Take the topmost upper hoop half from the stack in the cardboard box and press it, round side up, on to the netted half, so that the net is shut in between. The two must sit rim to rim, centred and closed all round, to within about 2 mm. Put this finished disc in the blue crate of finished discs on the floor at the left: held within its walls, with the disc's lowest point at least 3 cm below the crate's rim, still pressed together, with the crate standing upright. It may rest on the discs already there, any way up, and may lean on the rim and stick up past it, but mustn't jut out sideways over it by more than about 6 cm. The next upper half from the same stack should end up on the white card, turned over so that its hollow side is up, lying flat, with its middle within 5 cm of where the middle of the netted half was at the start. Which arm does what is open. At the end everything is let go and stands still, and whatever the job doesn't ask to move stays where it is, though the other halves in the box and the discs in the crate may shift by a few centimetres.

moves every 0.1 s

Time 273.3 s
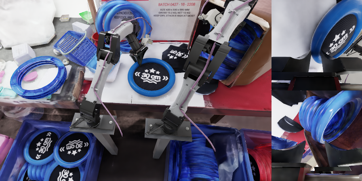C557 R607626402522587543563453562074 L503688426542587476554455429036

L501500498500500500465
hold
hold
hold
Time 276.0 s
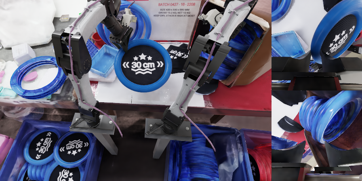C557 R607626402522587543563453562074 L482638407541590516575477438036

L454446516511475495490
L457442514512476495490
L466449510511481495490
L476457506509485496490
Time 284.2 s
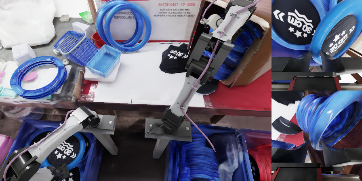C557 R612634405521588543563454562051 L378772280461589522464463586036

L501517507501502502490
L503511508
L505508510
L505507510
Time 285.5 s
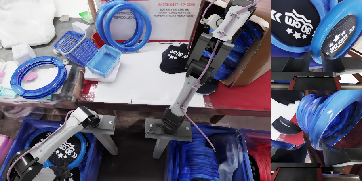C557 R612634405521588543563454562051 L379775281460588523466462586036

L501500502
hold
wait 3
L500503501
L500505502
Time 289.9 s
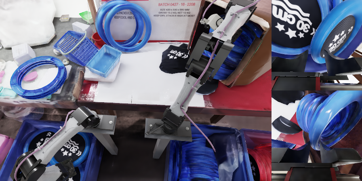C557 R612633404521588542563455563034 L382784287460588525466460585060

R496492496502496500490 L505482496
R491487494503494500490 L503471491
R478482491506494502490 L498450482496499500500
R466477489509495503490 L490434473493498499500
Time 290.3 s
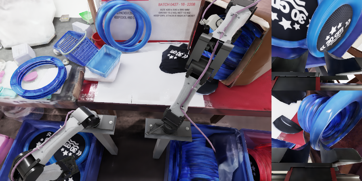C557 R610633403519588543562455564034 L387776290464589527464460584060

R451476484510496504490 L484419473491497497500
R443477482512497503490 L483413476490496494500
R435481479510498503490 L484409481490494491500
R433486473508499503490 L483408484489494490500
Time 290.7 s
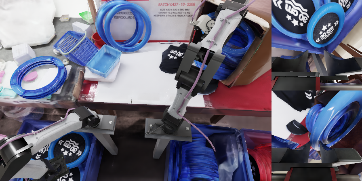C557 R593627396516586549560452564034 L385749286471593521460468586060

R435487469506499503490 L483408484489492490500
R437487466505499502490 L484408485488491490500
R440484467505496500490 L485408485488491490500
R442483469506493499490 L486408486488491490500
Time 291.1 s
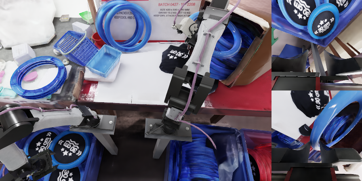C557 R572622386512583554556449565034 L384719286486598515452480586060

R448489478509487498490 L481407482486491492500
R452497485512483498490 L477405478484491494500
R454506493513481500490 L475406486484494497500
R452509498514478502490 L474409494485497499500
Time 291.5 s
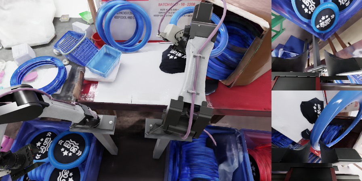C557 R557621382505576565543439567034 L380691285498600507448493585060

R445506497510483511490 L471416511487503504500
R440500494506488520490 L467421523487508508500
R438493492502496530490 L464425538489514513500
R438490489498502536490 L462427547490518516500
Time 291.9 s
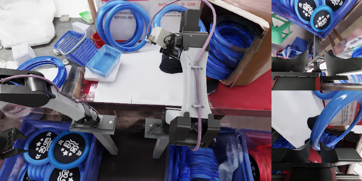C557 R540622381485571569544443569034 L371669296494600499462499592060

R440484488496505540490 L463428553492519517500
R443477489496506542490 L464429555493520517500
R448476489495507543490 L470433556494521518500
R451476490494506544490 L477436557495522518500
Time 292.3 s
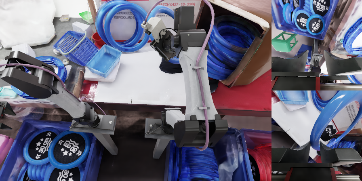C557 R526618380464565567566467567034 L360651316481598498488499599060

R457473491494505544490 L491442559496523517500
R461472490494504544490 L500446561497525517500
R466472489494503544490 L511452562498528517500
R471476488493502544490 L515455562499530517500
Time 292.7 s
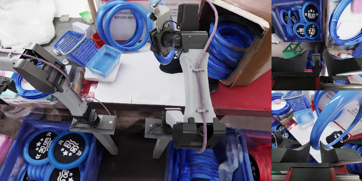C557 R517610381446547570578497562034 L360639339469595505519501598060

R476482487490501544490 L518457562499531516500
R479485487489500544490 L519459563499531516500
R482486486488499544490 L519459564500531516500
R484487484487498544490 L519458562501530516500
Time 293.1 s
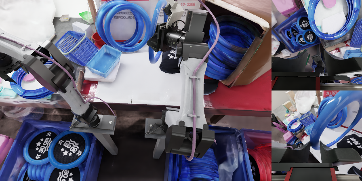C557 R514605382435523573576529558034 L367631363463591519553504585060

R487489484486498544490 L521457560501530516500
R490492484484497544490 L523459559501530515500
R493496484482497543490 L533467553502529508500
R495499485481497542490 L541476547501527502500
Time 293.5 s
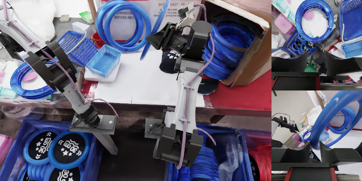C557 R514600381432497573560555558034 L377621383463587533578510562060

R496502487481497536490 L553488541501525492506
R497503490482497529490 L564495539502525485506
R498503493486498519490 L573497537503524480507
R499502494492499511490 L578497537505524478500
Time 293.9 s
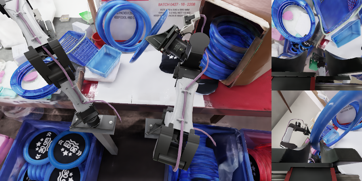C557 R513600379432489572541576551034 L398623394487593536592498538068

R499502495496500506490 L581497537505523476506
R500502495499500503490 L584498535505522474500
R500503496 L585498535504521473506
R500503496 L587497534503520472500
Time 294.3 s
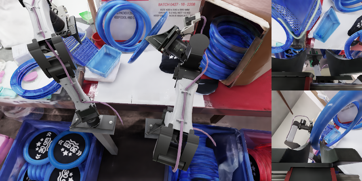C557 R513600379432488572538578549034 L424626405520592534596475513074

R500502497 L587496533502520471506
L587495531502520470500
L583498526501519470505
L579499522500519471500
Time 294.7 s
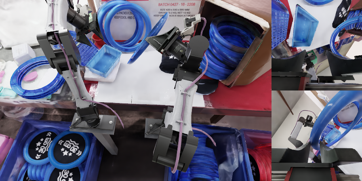C557 R513601378432488572538579549034 L451631414550584522586450493081

L572504516500517472500
L566508511499515473500
L561513503496514473500
L558518498493514473500
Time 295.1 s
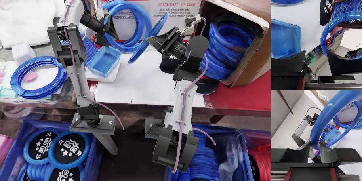C557 R513601378432487572538578549034 L471637418571570509570431483081

L552518498493513475500
L547515498495512477500
L536507498498509482500
L527501498499507485500
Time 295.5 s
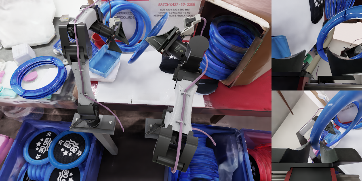C557 R513601378432487572538578549034 L484645417583556496555418482081

L517496498500504489500
L510495500501503492500
L507494500501502494500
L506495500501501495500
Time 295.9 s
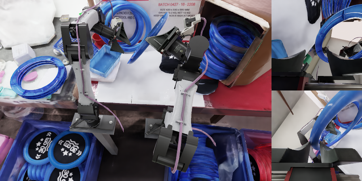C557 R513601378432487572538578549034 L486646417585552494551416482081

L506494499501501496500
L505493499501501496500
L504494499501501497500
L503496500
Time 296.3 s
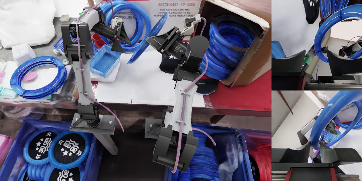C557 R513601378432487572538578549034 L487645417586550493548414481081

L502497500
L501498500
hold
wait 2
L504501497
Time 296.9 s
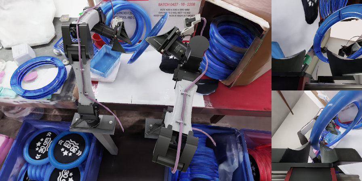C557 R513601378432487572538578549034 L488645417587549493547414480081

L508504493501501501500
L513507488
L515504485499500502500
L511498487
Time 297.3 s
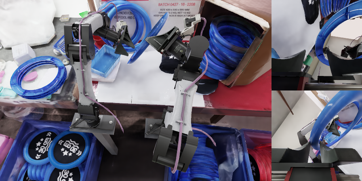C557 R513601378432487572538578549034 L492649415587549491547414478081

L509495489499498502500
L507497491499497502500
L506499491499498502500
L505498491498498503500
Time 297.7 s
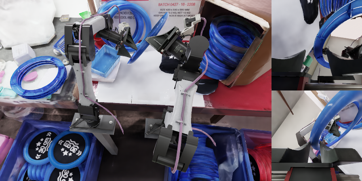C557 R513601378432487572538578549034 L496651413587549491547414478081

L504497493499498503500
L503497494500498502500
L503498493500498502500
L503498493500498503500
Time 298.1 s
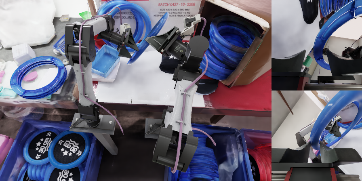C557 R513601378432487572538578549034 L497652412587549491546414478081

L502496494499498503500
L500495496500498503500
L498495497501498502500
L497495497501498502500
